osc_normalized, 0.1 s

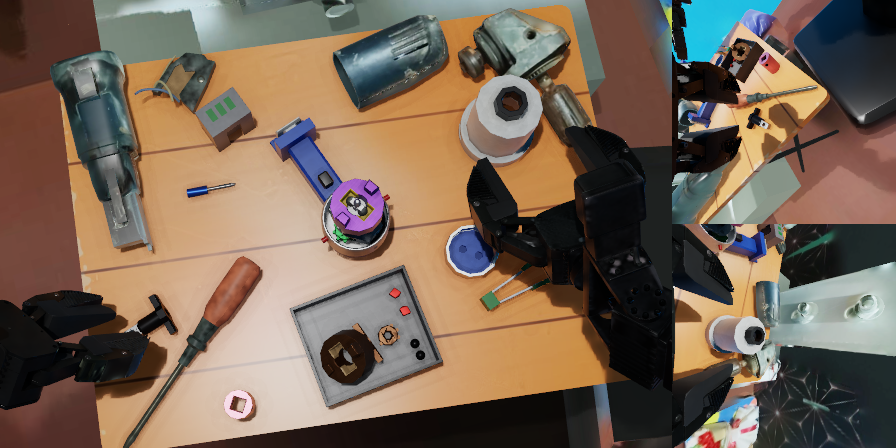R 469 -137 97, 80 33 -50, 40 -91 3, 82. L 260 244 76, 27 -51 -82, 53 79 -31, 32. Camera 192 28 1016, 19 1 -98, 7 -100 0

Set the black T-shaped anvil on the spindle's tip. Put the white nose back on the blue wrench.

[0.022, 0.010, -0.007, 0.008, -0.004, -0.100, -1.00, -0.018, 0.028, -0.019, 0.032, -0.067, -0.075, 0.24]
